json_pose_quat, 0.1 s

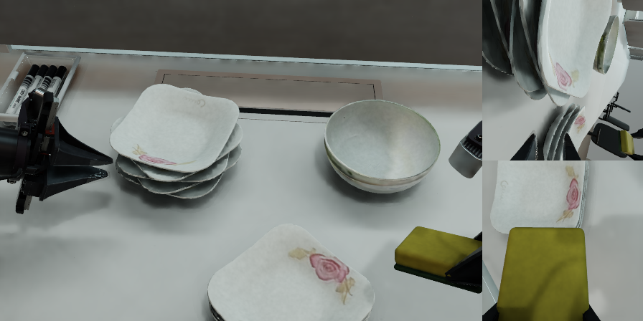R 259 -215 182, 7 55 -84, 78 -56 -30, 47. L 413 186 104, 28 -85 -44, 22 -39 89, 18. Camera -25 -28 609, 67 5 -74, 8 -100 0
{"right": {"position": [0.259, -0.215, 0.182], "rotation": [0.242, -0.868, -0.405, -0.155], "gripper": 0.047}, "left": {"position": [0.413, 0.186, 0.104], "rotation": [0.525, 0.832, 0.170, 0.060], "gripper": 0.018}}

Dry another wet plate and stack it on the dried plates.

{"right": {"gripper": 0.002}, "left": {"position": [0.429, 0.195, 0.100], "rotation": [0.516, 0.830, 0.193, 0.080]}}
